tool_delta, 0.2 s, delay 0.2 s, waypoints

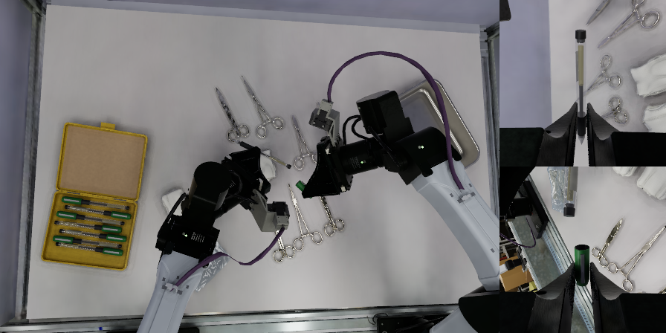R 207 700 29, -78 59 -21, 46 77 45, 13. L 104 705 96, 76 42 49, -4 78 -62, 8. Camera 850, 13 99 10, 99 -13 0

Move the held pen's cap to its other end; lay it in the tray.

R500500499500500500487 L512501502500500543492
